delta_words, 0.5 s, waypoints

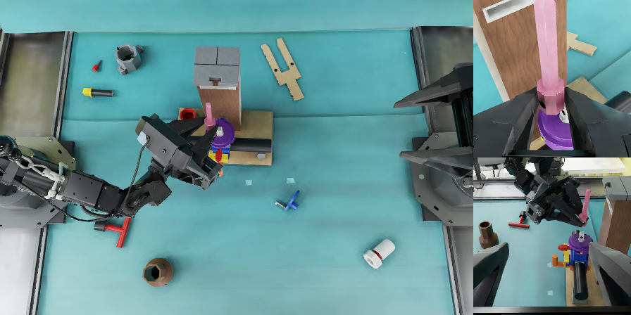R 210 438 157, -99 17 0, 1 1 100, 61. L -63 608 228, 58 34 74, 78 4 -62, 18. Camera 784, -2 96 26, 100 2 0

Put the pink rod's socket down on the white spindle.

R right 0 tipaway 0 close 1 L right 15 down 8 near 2 tipaway 4 cw 1 tipright 3 close 18
